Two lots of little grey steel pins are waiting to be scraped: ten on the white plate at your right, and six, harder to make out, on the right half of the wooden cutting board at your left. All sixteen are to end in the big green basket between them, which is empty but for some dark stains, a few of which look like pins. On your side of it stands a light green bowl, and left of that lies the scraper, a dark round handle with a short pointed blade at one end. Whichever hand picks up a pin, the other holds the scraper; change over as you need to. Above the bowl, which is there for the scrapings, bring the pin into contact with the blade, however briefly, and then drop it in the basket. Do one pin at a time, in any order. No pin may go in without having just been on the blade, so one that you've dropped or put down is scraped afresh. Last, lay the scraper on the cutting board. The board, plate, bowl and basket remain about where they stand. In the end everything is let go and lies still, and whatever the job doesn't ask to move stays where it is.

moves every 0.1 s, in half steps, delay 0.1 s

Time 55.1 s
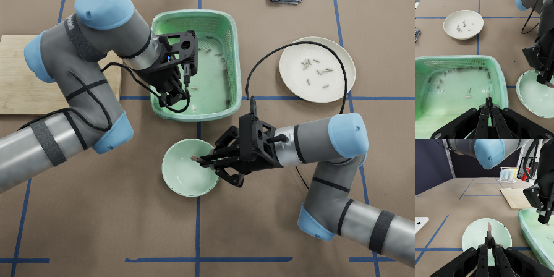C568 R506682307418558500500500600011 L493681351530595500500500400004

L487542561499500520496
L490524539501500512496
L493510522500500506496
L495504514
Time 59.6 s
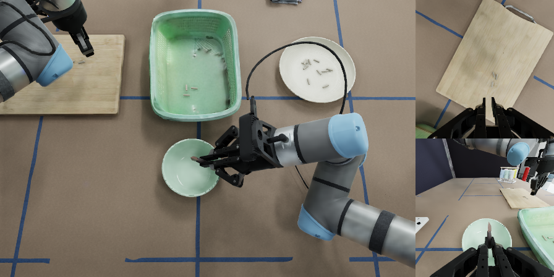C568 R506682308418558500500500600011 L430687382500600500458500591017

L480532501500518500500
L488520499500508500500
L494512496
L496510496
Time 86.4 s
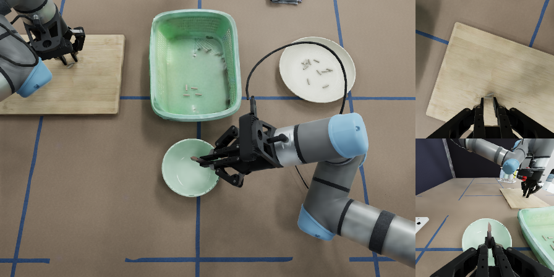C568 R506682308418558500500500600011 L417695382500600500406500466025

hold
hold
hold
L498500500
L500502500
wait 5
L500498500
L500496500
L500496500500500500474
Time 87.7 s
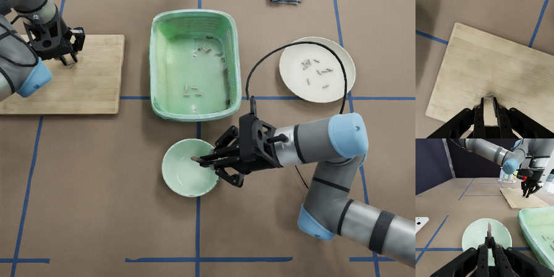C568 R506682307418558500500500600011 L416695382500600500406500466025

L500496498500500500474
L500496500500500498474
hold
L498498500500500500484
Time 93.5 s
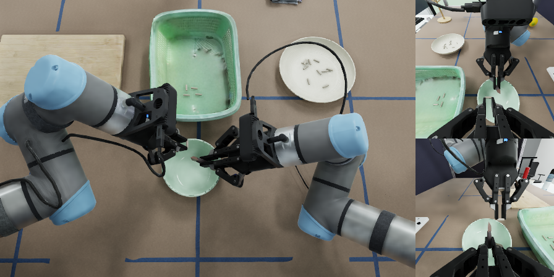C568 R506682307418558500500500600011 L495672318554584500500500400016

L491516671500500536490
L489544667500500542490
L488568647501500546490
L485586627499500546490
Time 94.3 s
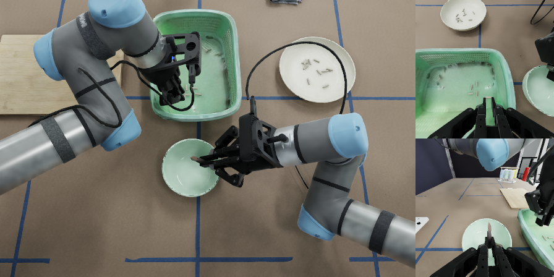C568 R505682308418558500500500600011 L492683351525597500500500400016

L501514516500500508490
L502506508
L502502504
hold
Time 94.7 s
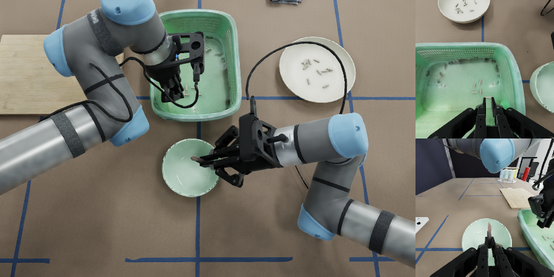C568 R505682308418558500500500600011 L491686353521598500500500400016

L504498500
L504498500
L504498500
L506498500
L506498500
L504498500
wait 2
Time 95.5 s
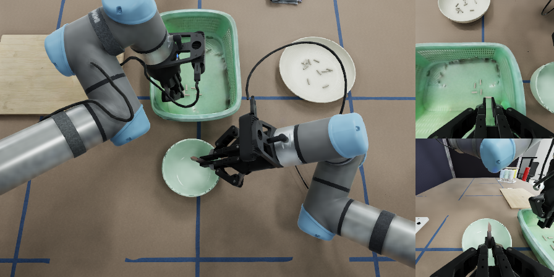C568 R505682308418558500500500600011 L491686354521598500500500400016

hold
L502500500500500498514
L502500500500500498510
L496488500500498500510
L488478503498496502510
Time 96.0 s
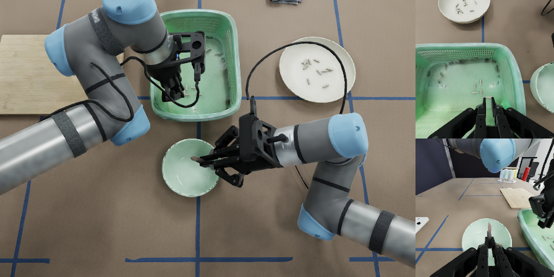C568 R505682308418558500500500600011 L492686354521598500500500400018

L466450508498492504508
L447426515496488506500
L413410523494480508500
L388402530495472512500
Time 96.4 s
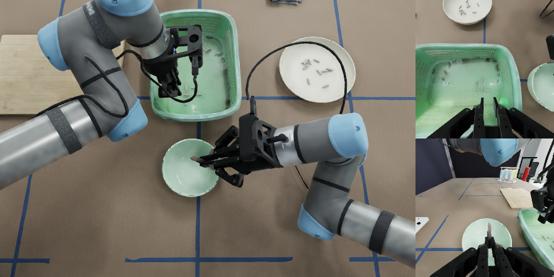C568 R505682308418558500500500600011 L488679355519598500503499400026

L356420538495464516500
L332440545493458518500
L313466550493452520500
L299484553493448522500
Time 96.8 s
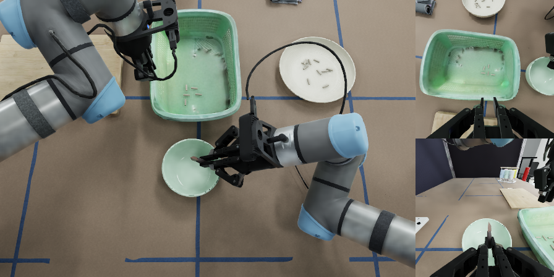C568 R505682308418558500500500600011 L471670360513599500518498402026

L291504556495446522500
L289518556497446520500
L291538556497446516491
L295556555499448514491
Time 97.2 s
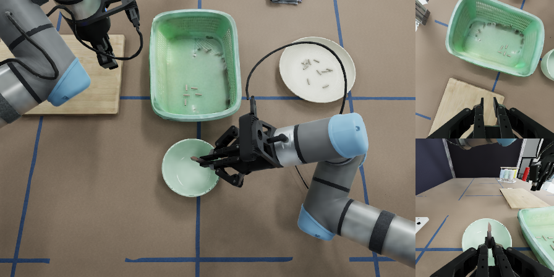C568 R505682308418558500500500600011 L447670366504600500539498408026

L307578551499450510491
L320594548498454506490
L352598538500462504500
L378596531500470502500
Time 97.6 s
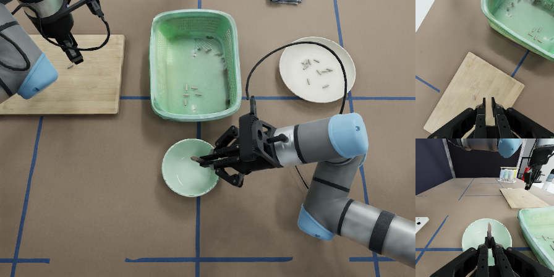C568 R505682308418558500500500600011 L425679373500600500557500418017

L415580521500480500500
L445564511500486500500
L466544506500492500500
L480528503
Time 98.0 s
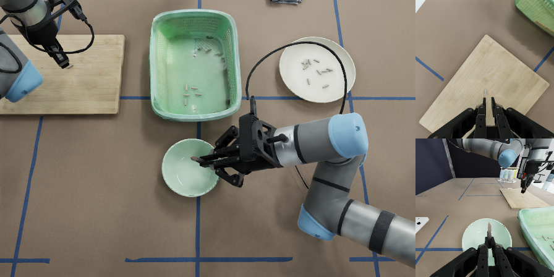C568 R505682308418558500500500600011 L415688375500600500563500423016

L488516501
L494510498
L496506498
L498506498
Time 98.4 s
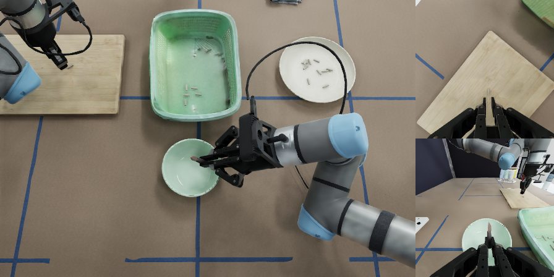C568 R506682308418558500500500600011 L414690376500600500564500423016

L498506496
L498504496
L500504496
L498504496
L500504498
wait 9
L502502500
L502504502
L504510504
L508514506
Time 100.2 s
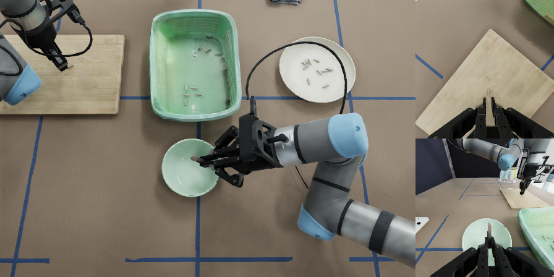C568 R505682307418558500500500600011 L414691375500600500564500423016

L510518505
L510520505
L508518504
L504516504
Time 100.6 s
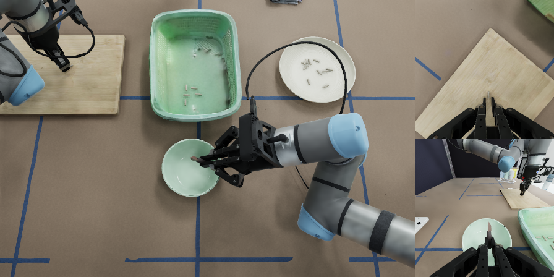C568 R505682307418558500500500600011 L415693376500600500564500423016

L502510502
L502506502
L502504502500500500484
L502502502500500500484
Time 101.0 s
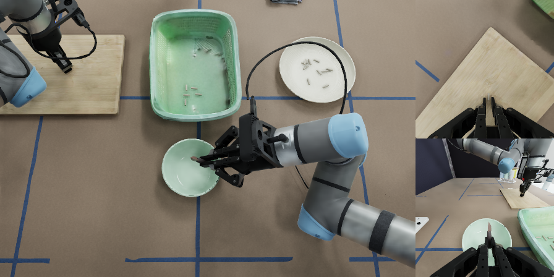C568 R505682307418558500500500600011 L415695376500600500564500423016

L502500502500500500484
hold
L502498502500500500493
hold
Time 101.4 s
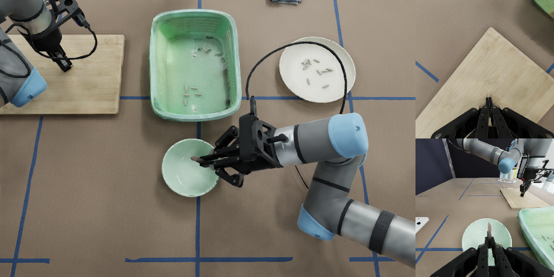C568 R505682307418558500500500600011 L415695376500600500564500423003

hold
L500490500
L502480498
L511458485500506496497
L520440471500512494497
L541422442501522488497
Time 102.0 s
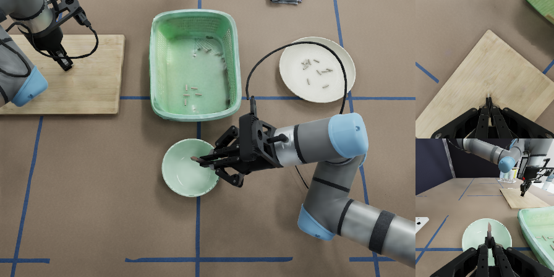C568 R505682307418558500500500600011 L417692375500600500563500423003

L559408417501532484497
L582404387503540478497
L601406364505548474497
L618420351504550470497
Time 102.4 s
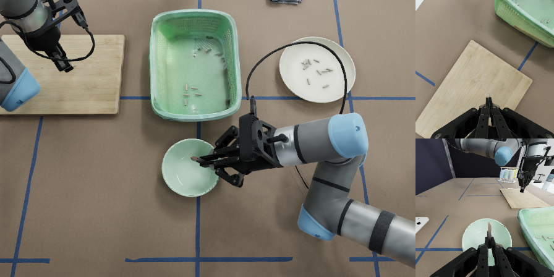C568 R505682307418558500500500600011 L423683367506600500554497416004

L630430345506552466497
L644450346508548464497
L654466349510546459497
L662482353512542459497
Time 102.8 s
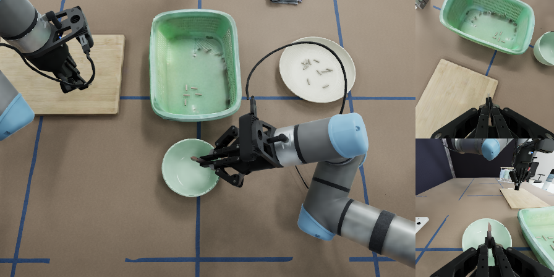C568 R505682307418558500500500600011 L439674349520598500535493407004

L668492354512538457497
L672498356514536455497
L674502358514534455497
L673504362514532457497
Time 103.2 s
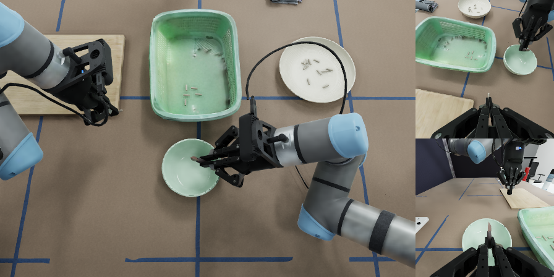C568 R505682307418558500500500600011 L462673330539592500516494401004

L671506368514528459497
L658510385512524465497
L649512402510518471497
L624512427507512482497
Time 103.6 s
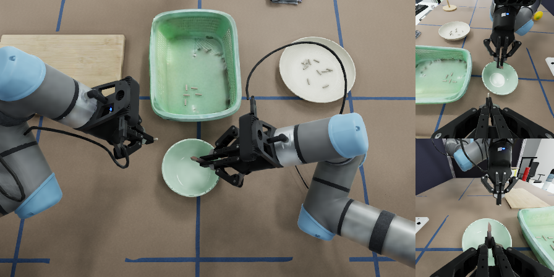C568 R505682307418558500500500600011 L479674317552586500505497400004

L603512448505508488497
L576508468504504494497
L555506481
L537504490
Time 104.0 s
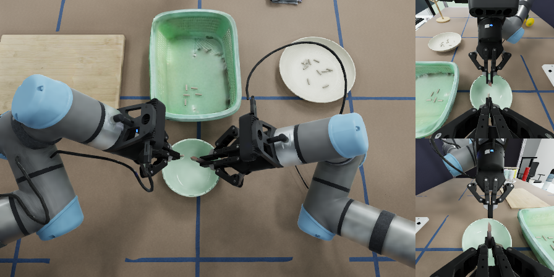C568 R505682307418558500500500600011 L492676309557582500500500400004

L524502497
L514502499
L508500500
L506500500
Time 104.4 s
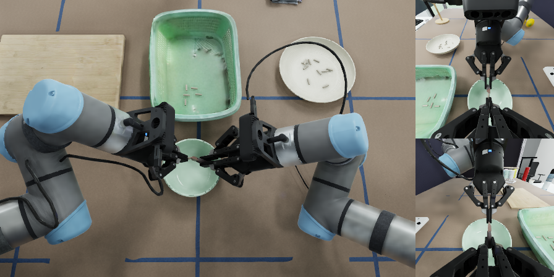C568 R506683307419558500500500600011 L496676309557582500500500400004

L504498500
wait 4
L498496502
L492494504
L487488525500500502497
L483480547500500504497
L483468589501500510497
L487460625501500514497
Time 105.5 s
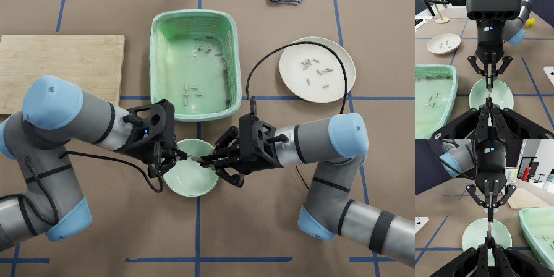C568 R506682307418558500500500600011 L495675312556583500500500400004

L497466654499500522497
L504474674500500528497
L510506676500500536497
L514536672500500544497
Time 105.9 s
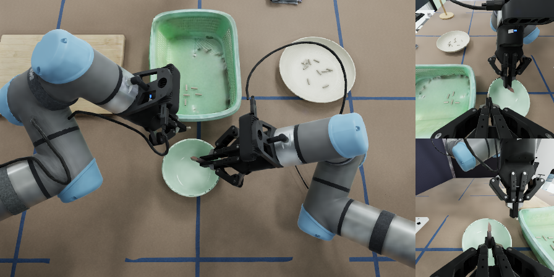C568 R505682307418558500500500600011 L495672327550587500500500400004

L512564652501500546497
L511582632501500548497
L508576602500500540497
L506566578500500534497
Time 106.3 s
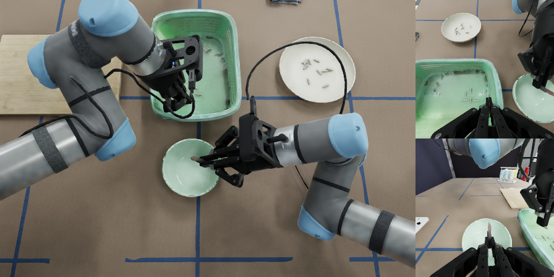C568 R505682308418558500500500600011 L497680347531595500500500400004

L503544552499500522497
L502526532501500514497
L499514518500500508497
L499506510
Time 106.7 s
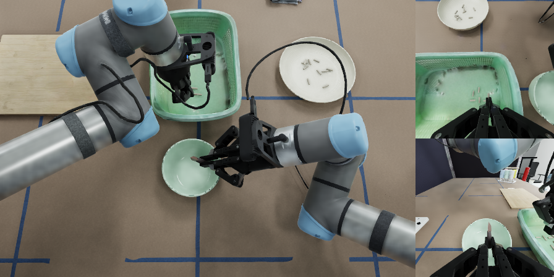C568 R505682308418558500500500600011 L497685353522598500500500400004

L500502506
L500500502
hold
hold
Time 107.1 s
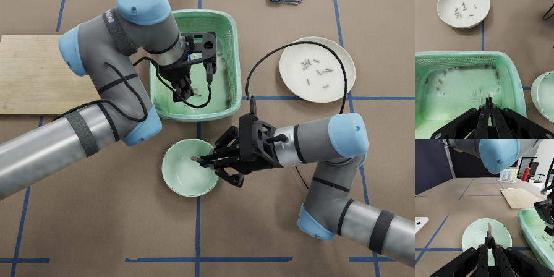C568 R505682308418558500500500600011 L497686353521598500500500400004

hold
L500498500500500500522
L500498500500500500522
L500486498498494500522
L500474496498488502522
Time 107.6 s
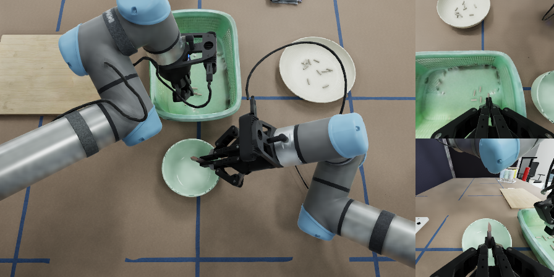C568 R505682308418558500500500600011 L497686353521598500500500400011

R506496500492506494490 L499448490494472508514
R512494499483510489490 L497424486493458512500
R526488499467528474490 L493408478491438521500
R542482498450542463490 L493398474489422525500
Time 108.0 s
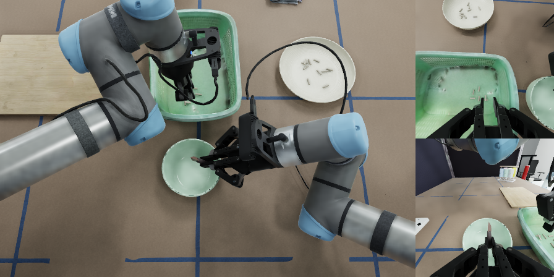C568 R506682307420560500503504600011 L497680352517599500512498401025

R558476497435564446490 L494410470491414527500
R572470496424582434490 L496424470492410529500
R584466493422600426490 L496448472495422524500
R590466493423614420490 L499470474497436520500
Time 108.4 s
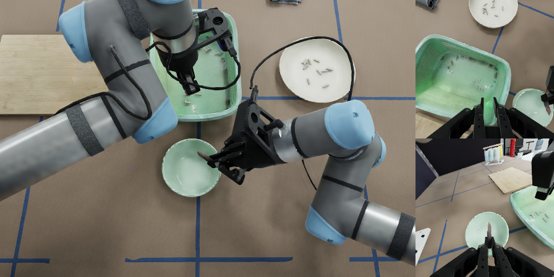C568 R511680307433575500528524593011 L497670349507600500542497409025

R596480491431624418490 L499482482499458514500
R598494491441632417490 L499490490498474508500
R596524491454630420490 L500494494500486504500
R588548489466626424490 L502496498500494502500
